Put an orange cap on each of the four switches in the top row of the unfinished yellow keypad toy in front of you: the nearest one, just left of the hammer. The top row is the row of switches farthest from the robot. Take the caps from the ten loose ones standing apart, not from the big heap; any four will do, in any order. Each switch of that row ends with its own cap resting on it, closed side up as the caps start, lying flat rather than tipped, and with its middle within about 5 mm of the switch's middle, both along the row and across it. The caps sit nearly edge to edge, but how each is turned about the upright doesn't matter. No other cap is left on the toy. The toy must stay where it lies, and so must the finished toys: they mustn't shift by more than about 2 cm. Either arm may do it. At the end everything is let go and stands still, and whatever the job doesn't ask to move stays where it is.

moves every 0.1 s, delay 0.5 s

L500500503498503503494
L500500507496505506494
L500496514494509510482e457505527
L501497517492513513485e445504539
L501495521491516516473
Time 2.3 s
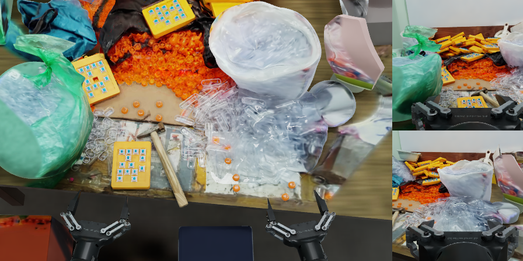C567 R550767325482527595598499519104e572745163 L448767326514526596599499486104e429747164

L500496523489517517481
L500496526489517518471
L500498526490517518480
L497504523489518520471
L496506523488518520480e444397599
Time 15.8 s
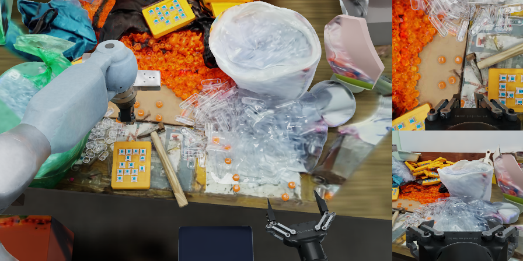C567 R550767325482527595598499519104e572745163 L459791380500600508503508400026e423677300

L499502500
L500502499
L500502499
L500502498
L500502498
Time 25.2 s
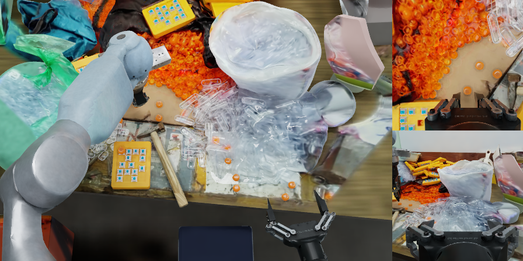C567 R550767325482527595598499519104e572745163 L460794393493598517543518412027e438683303

L499502499
hold
hold
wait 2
L498507501
L498514502
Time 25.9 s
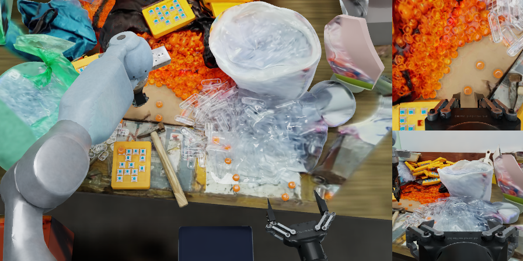C567 R550767325482527595598499519104e572745163 L459795393492598517543518412027e439684303

L499515500
L500511500
L500505501
L500503500
hold
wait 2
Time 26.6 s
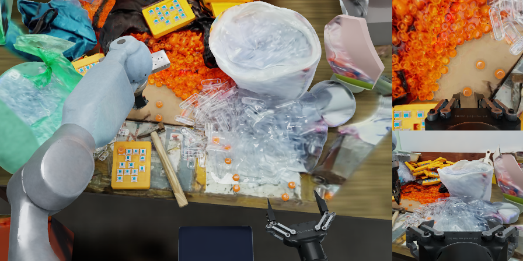C567 R550767325482527595598499519104e572745163 L459799394492598516543518412027e440687303

hold
hold
L501501500
L502501500
L502501500499499500485
L501501499499500500485
L500501500500500500489
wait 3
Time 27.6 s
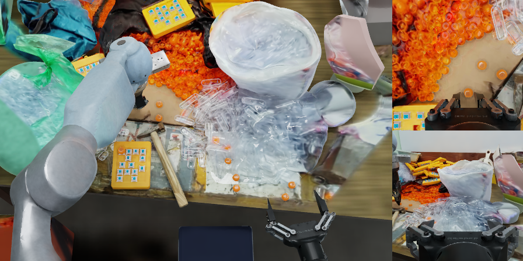C567 R550767325482527595598499519104e572745163 L459800394492598516544518412025e441689303

L499497499500500500506
L499495499
L500495500
L501496502
L501496502
L501497501
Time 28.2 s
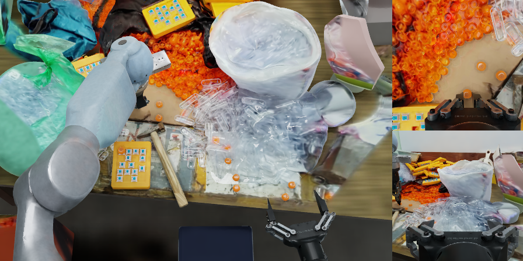C567 R550767325482527595598499519104e572745163 L459801394492598516544518412017e442689303

L501497501
L501497502
L500497502
L501498501
hold
hold
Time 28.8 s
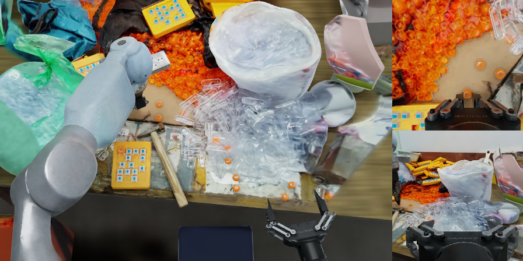C567 R550767325482527595598499519104e572745163 L459800393492598516543518412017e441688303

hold
hold
L500496499
L500493499
L499485494500503500500
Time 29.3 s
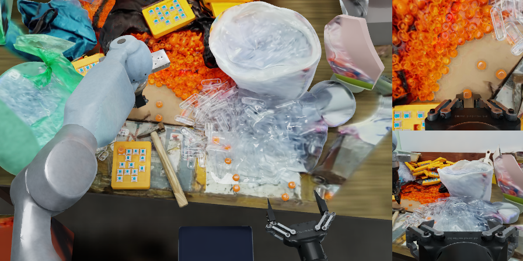C567 R550767325482527595598499519104e572745163 L459799394492598516544518412017e440687303

L499480488500507500500
L498480474500512500500
L500484462500516500500
L501493449499518500500
L502498445499519500500
L500504447499518500500e473470486
L500505453499516500500e482474488
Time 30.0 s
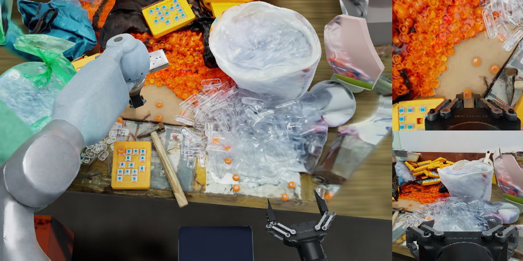C567 R550767325482527595598499519104e572745163 L458793390493598517538518409017e433680302

L498505464499511500500
L498505474499507500500
L499503486500504500500e501489498
L500502493e507489500
L498500498
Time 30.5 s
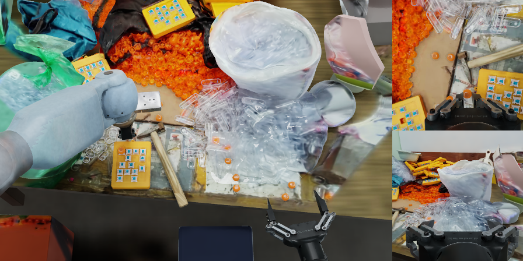C567 R550767325482527595598499519104e572745163 L458791368499598519510519402017e416664296

L498500499
hold
hold
hold
L500504501
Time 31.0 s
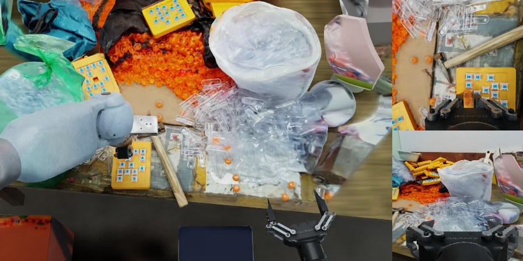C567 R550767325482527595598499519104e572745163 L458792359500598518501518402017e413658294

L500508500
L499510499
L498509499e510499504
L498507500e512495504
L496503501
L497501501
L499500501
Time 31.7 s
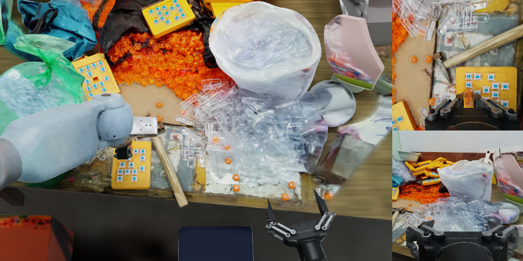C567 R550767325482527595598499519104e572745163 L457794359500598518501518402017e414658294

hold
hold
L499500501500500500514
L499499501500500500512
L499498500500500500508e507493501
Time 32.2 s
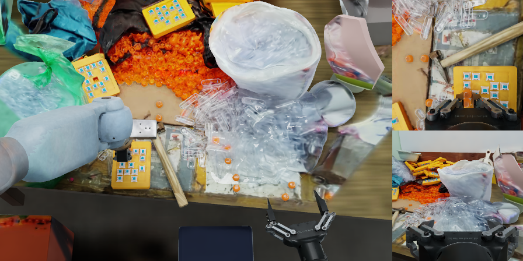C567 R550767325482527595598499519104e572745163 L457796358500598518501518402016e417658295

L500497500e509492501
L500494501
L501492502
L506489510500498500500
L510486518500496500500
L517488533501494500500
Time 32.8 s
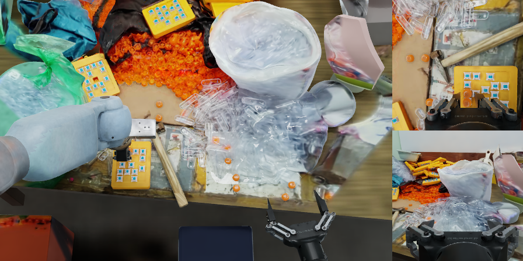C567 R550767325482527595598499519104e572745163 L457796359501598518501518402027e418657295

L521492542501492500500
L525499547501491500500
L524503549502490500500
L522508546502491500500
L520511543501491500500
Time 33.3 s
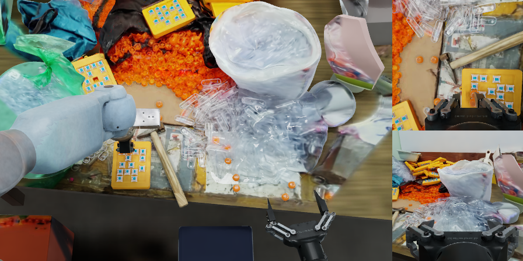C567 R550767325482527595598499519104e572745163 L459791364499598518505518402027e423656296

L514512533501493500500
L509511524501495500500
L502508513
L501505507e503515500
L499503502e497507500
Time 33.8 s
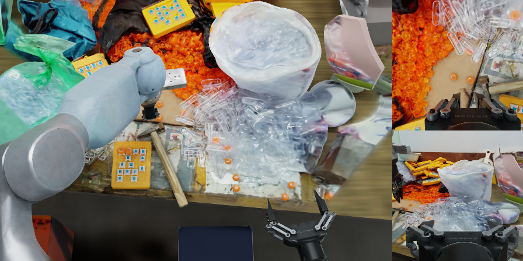C567 R550767325482527595598499519104e572745163 L471791385496598518519519404027e440668303

L502503499
L501502499
L500502499
L501502498
L501502498
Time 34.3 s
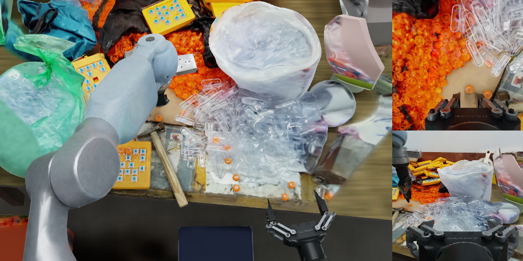C567 R550767325482527595598499519104e572745163 L474794394495598519524520405027e450680304

L501502499
hold
hold
hold
hold
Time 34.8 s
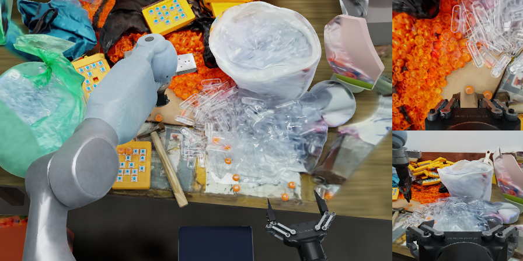C567 R550767325482527595598499519104e572745163 L474795394495598519525520405027e449681304

L499506500
L499513500
L499514500
L499511500
L498506501
L498504501
L499502501
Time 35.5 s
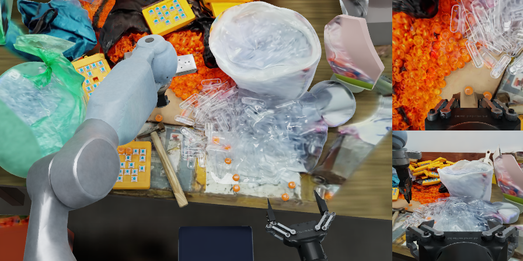C567 R550767325482527595598499519104e572745163 L475796394496598519525519405027e450682304

L499502500
L498502500500501501485
L498502500500501501485
L499501499500500500489
hold
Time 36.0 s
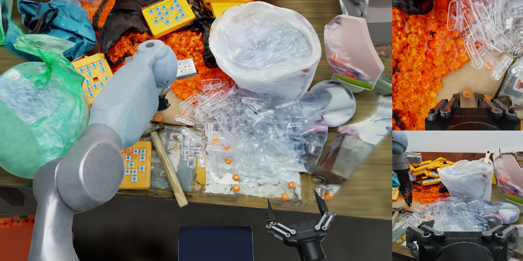C567 R550767325482527595598499519104e572745163 L475800394496598519525519405027e451686304

hold
hold
L500497500500500500506
L500495500
L500495500
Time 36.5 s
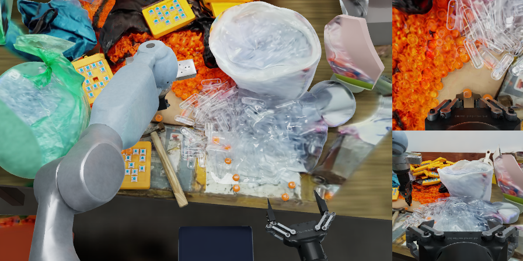C567 R550767325482527595598499519104e572745163 L474801394495598519524520405017e451686304

L500495502
L501497503
L501497503
L501498502e496502500
L501498501
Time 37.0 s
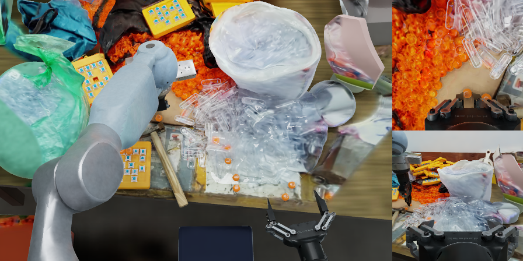C567 R550767325482527595598499519104e572745163 L474800393495598519524519405017e450686304

L502500500
hold
hold
hold
hold
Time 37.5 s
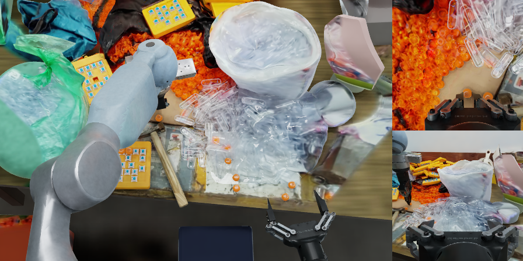C567 R550767325482527595598499519104e572745163 L474799394495598519524520405017e450685304

hold
hold
hold
hold
L500496499
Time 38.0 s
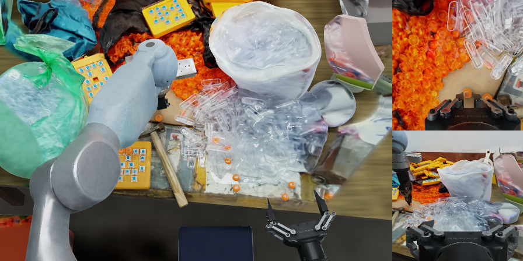C567 R550767325482527595598499519104e572745163 L474799394495598519524520405017e449686304

L500492499
L498483494500502500500
L496477488501504500500
L491478472500507500500
L490484458499509499500
L488492449499510499500e451466488
L488497447499511500500
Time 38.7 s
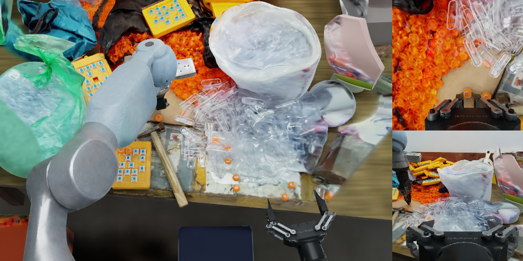C567 R550767325482527595598499519104e572745163 L474798393495598519524519405017e447683303

L491502449499510500500
L491504454499509500500
L492505464499507500500
L494503474499505500500
L497501486e503485497
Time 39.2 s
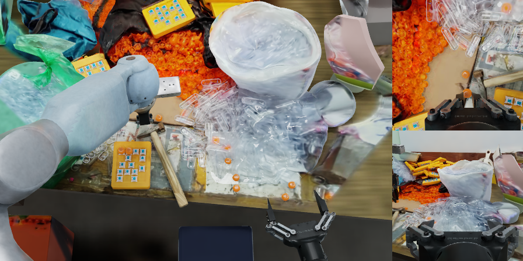C567 R550767325482527595598499519104e572745163 L466790377497598520512521403017e428666300

L498500493e509485499
L498498499
hold
hold
hold
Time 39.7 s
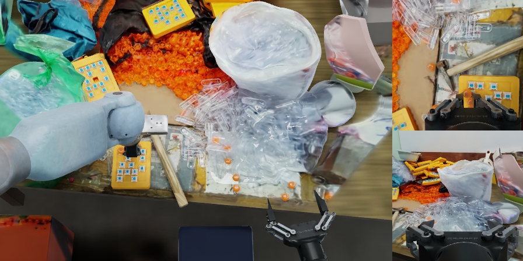C567 R550767325482527595598499519104e572745163 L462792360500598519501519402017e416659295

L501503500
L501507500
L499509499
L498509499
L497506500e509496502
L497505500e510494502
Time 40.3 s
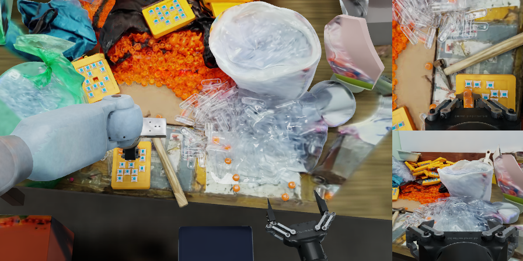C567 R550767325482527595598499519104e572745163 L462792359500598519500519402017e418656295

L497501502
L498499502
hold
hold
L500500500501500500514
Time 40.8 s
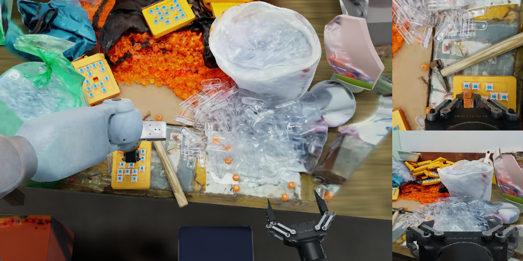C567 R550767325482527595598499519104e572745163 L462796358500598519501519402017e420657296

L500500500501500500512
L500499499500500500508
L499497500
L499493501500497499500e504491499
L499490502501495498500e503489497
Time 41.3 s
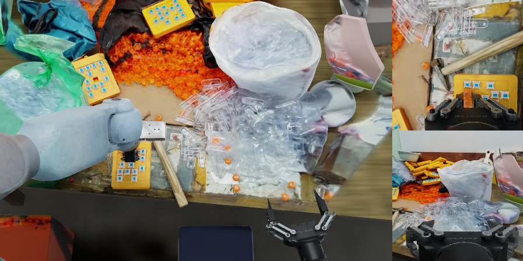C567 R550767325482527595598499519104e572745163 L461796359500598520500520402018e421656296

L496488509505484496500
L493488512506473494500
L492492513506470492500
L494497514507470492500e485508496
L492502514506470492500e491509499
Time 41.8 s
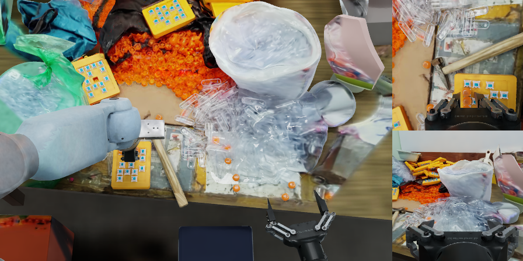C567 R550767325482527595598499519104e572745163 L461794359500598520504520402027e420655296

L491503516506471493500
L489505517507470492500
L491507516507469492500
L492509515506469492500e502515504
L493510516506470492500e506514506
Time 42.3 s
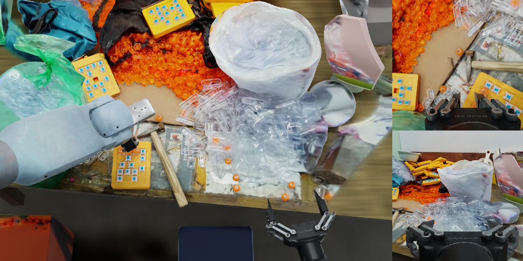C567 R550767325482527595598499519104e572745163 L457789367500595531552527419027e413657293

L490511516507470493500
L491515514507469493500
L496512508503482496500
L500508503500495499500
L499503501
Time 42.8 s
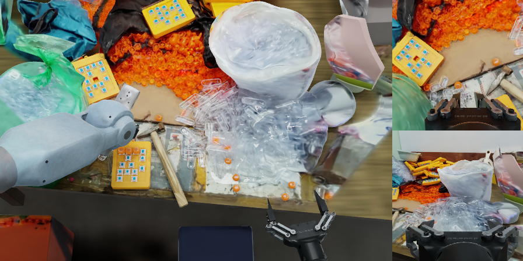C567 R550767325482527595598499519104e572745163 L452792376493591540590523464027e410665294

L500503499
L501502498
L501501499
L501502498
L501502498
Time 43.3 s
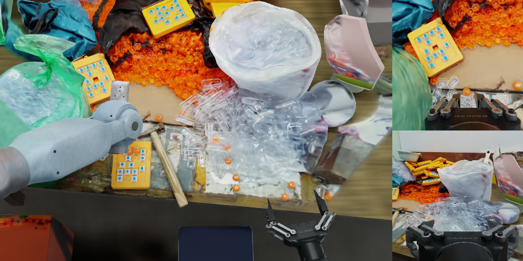C567 R550767325482527595598499519104e572745163 L449796381486589544598517497027e411672296

L500501498
hold
hold
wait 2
L498502502502503501500
L497504504503506502500
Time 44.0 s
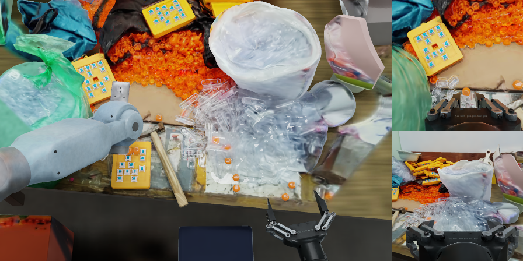C567 R550767325482527595598499519104e572745163 L449796381486589543598517497027e412673296

L496507503503506503500
L497506501502504502500
L499507499
L499508501
L498507501
L499505501
L500505501
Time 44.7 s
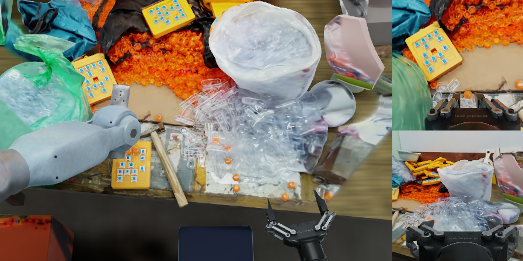C567 R550767325482527595598499519104e572745163 L448797382487587548598520491027e411673296

L500504500
L500500500
hold
hold
hold
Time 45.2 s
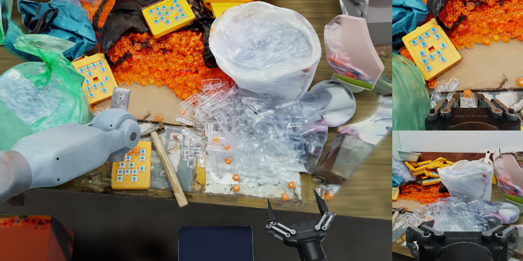C567 R550767325482527595598499519104e572745163 L448800382487587548597520490027e412675296

L500501500500500500494
L500502499500500500494
L500502499500500500495
L500502499
L500501500500500500490
L500501500500500500491
L500501500500500500493
hold
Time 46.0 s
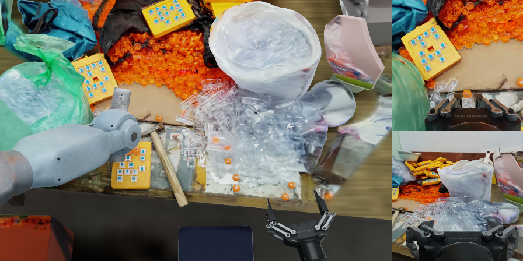C567 R550767325482527595598499519104e572745163 L448800382487587548597520490022e412675296

hold
hold
L500497500500500500506
L500493501
L500494501
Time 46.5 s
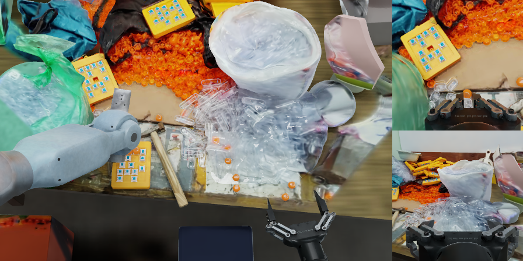C567 R550767325482527595598499519104e572745163 L448801382487587548597520490016e412675296

L499495502
L499498500
L499498500
L500497501
L500498501
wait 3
L500496500
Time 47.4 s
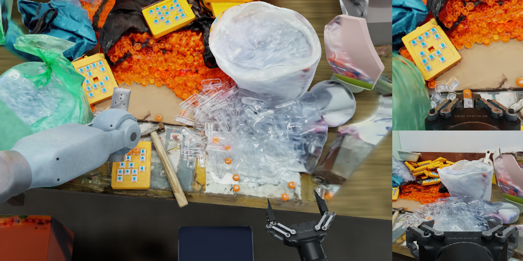C567 R550767325482527595598499519104e572745163 L448799382487587548597520490016e412674296

L500493500
L503487497497511503500
L506483493494521506500
L507482490494525507500
L509485486493527508500
L511491481492528508500
L513493482493528508500
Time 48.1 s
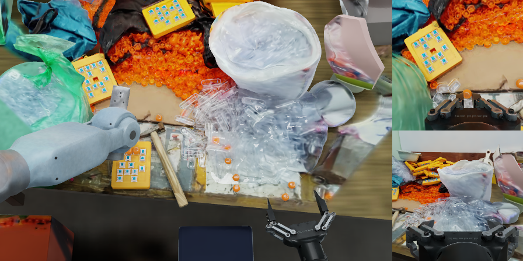C567 R550767325482527595598499519104e572745163 L449797382488587548597521487016e411672295

L513496481493528508500
L513498480493528508500e529473504
L513499481492528508500e534474505
L510500482493528510500
L510502484493527509500
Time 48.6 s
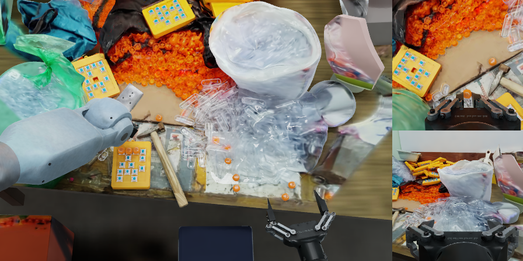C567 R550767325482527595598499519104e572745163 L454791375497592540576528442016e413661294

L513503482493528508500
L510503487494523507500
L508504489495518506500
L505503494498510503500e499505502
L502502496500503501500e489506500
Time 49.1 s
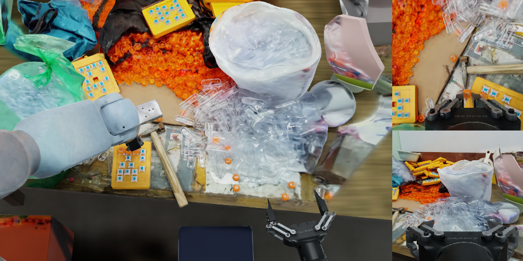C567 R550767325482527595598499519104e572745163 L462790365501596527533525409016e425651296

L501503496
L502503496
L500502499
hold
hold
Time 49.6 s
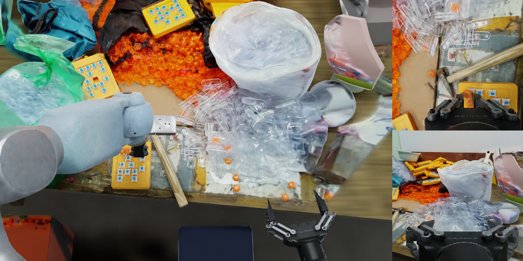C567 R550767325482527595598499519104e572745163 L466791360499598520500520402016e433649297

hold
hold
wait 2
L500504499
L500508499
L499509500
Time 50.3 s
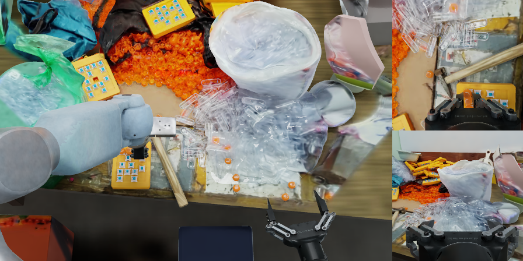C567 R550767325482527595598499519104e572745163 L467792359500598519500519402016e431650297

L499508500
L498505501e492508501
L497504500e491508500
L499502500
hold
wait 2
